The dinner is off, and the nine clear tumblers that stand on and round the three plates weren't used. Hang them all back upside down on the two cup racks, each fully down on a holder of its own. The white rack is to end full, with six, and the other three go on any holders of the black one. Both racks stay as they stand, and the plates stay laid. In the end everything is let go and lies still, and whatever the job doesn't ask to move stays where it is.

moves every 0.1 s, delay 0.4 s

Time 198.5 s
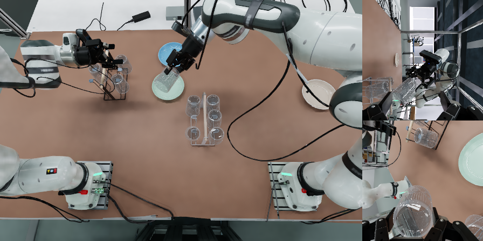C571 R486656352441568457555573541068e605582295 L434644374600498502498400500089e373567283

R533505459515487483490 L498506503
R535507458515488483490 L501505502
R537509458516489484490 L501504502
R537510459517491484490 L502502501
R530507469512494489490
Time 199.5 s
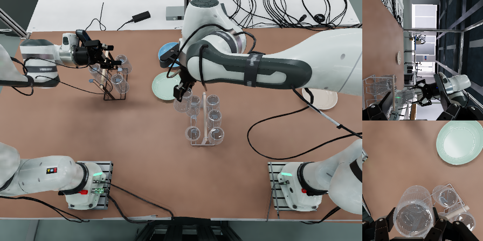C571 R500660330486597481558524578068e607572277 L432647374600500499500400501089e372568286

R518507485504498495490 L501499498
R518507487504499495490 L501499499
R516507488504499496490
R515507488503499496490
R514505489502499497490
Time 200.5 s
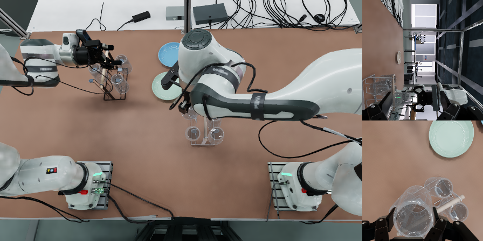C571 R506667323498600498555503583068e611569271 L432646374600500499500400501089e372568286

R511499495
R511498495
R510498495
R509498496
R506499497
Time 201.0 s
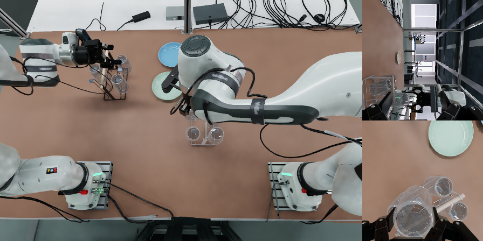C571 R507669322499600500555500584068e611568270 L432646374600500499500400500089e372568286

R504500498
hold
hold
hold
R498500501
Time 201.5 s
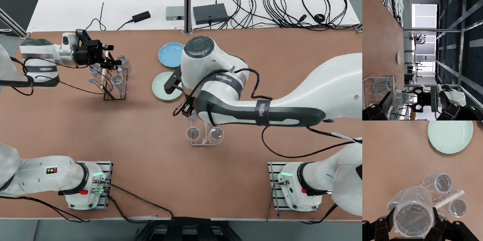C571 R510668321500600500555500584068e613567269 L432646374600500499500400501089e372568286

R498500501
R497500500
R497500500
R497500500
R497500501
R497500501
R497500501
R497500501
R498500501
R498501501
R498501500
R498502500
hold
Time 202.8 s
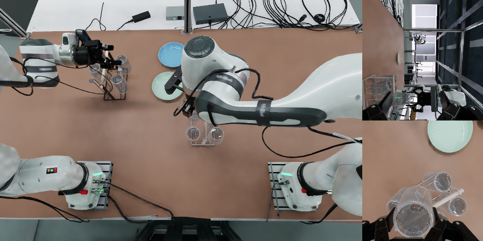C571 R510668321501600500555500584068e613567269 L432646374600500499500400500089e372568285

hold
hold
hold
hold
R500502499501500501490
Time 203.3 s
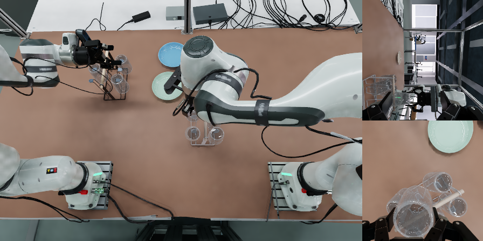C571 R510668321501600500555500584068e612568269 L432646374600500499500400500089e372568285

R501505500502500502490
R501510500
R501515499
R502519499
R503521499
R503521499
R503521500
R503524500
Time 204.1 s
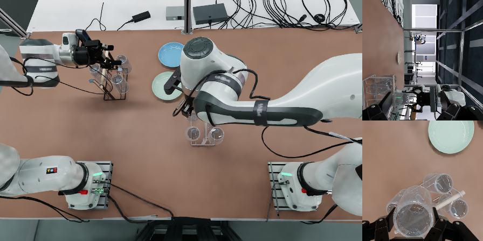C571 R509670321500600500554500584068e612568269 L432646374600500499500400500089e372568285

R504527500
R504531501
R505534501
R505536502
R506537502
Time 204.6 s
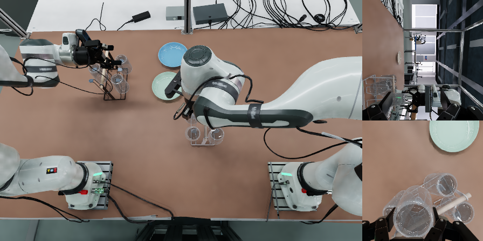C571 R509678320500600500554500584068e610569271 L432646374600500499500400500089e372568285

R507535502
R507533502503500500490
R507527502503500500490
R507522503503500500490
R506514503504500500490
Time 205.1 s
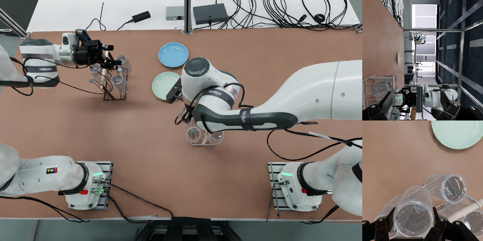C571 R509689320500600499554501584068e607571273 L432646374600500499500400500089e372568285

R507509503504500501490
R507505502504500501490
R507503502504500500490
R507502502504500500514
R507502502504500500507
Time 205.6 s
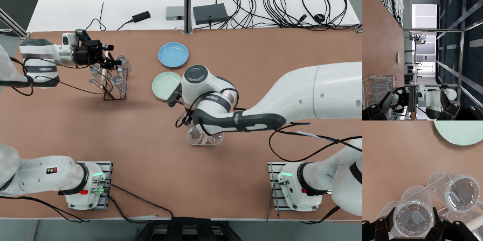C571 R509697320500600498554502584068e604573275 L432646374600500499500400500089e372568285

R507501501503501500507
R506500499
R506494498
R504488498
R502475498
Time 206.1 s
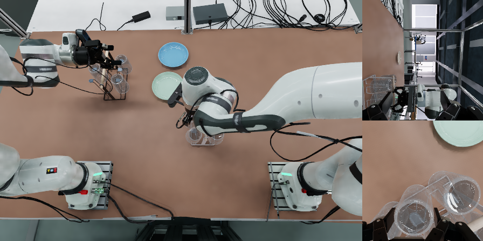C571 R510698321499600501554500584076e604573275 L432646374600500499500400500089e372568285

R502465499
R503452498
R502443498
R500442498499500499514
R498445498498500499514
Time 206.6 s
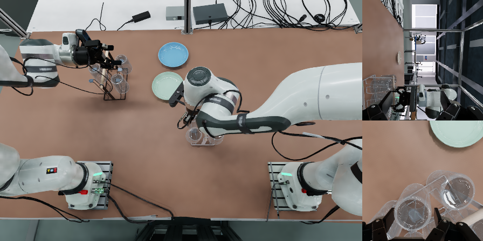C571 R510695321498600502555499584075e606571273 L432646374600500499500400500089e372568285

R497459498497500499512
R496472497497500499500
R495486497497500499500
R494494497496499499500
R494498496496499499500
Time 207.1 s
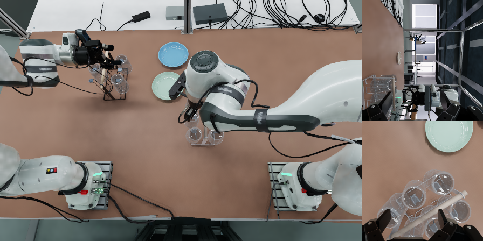C571 R512675321499600504555497584088e613567268 L432646374600500499500400500089e372568285

R494498497496500499500
R494498497496500499500
R494498497496500499500
R493499497496499500500
R492501498497499500500
R494503499
